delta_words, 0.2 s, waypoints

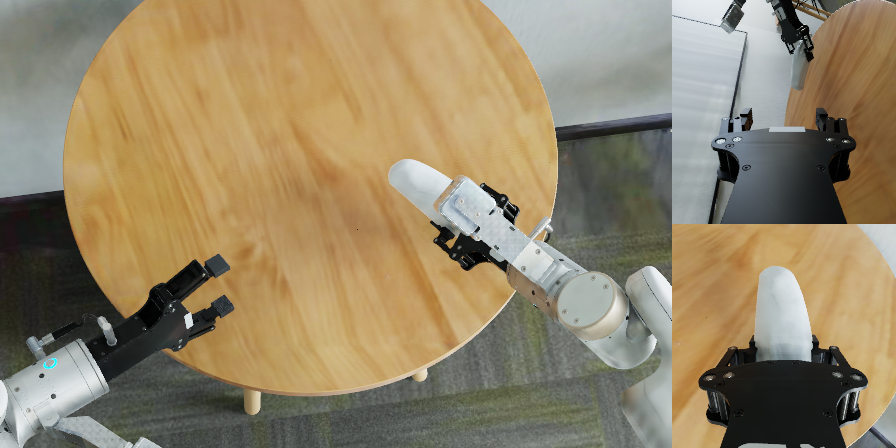R 137 1005 379, -43 62 66, 65 -29 70, 42. L -120 917 264, 79 18 59, -3 96 -26, 68. Camera 1056, 0 94 34, 100 0 0

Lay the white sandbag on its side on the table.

R right 6 down 8 away 5 tipnear 7 cw 5 tipleft 3 close 19 L left 2 down 6 near 3 tipleft 1 open 1
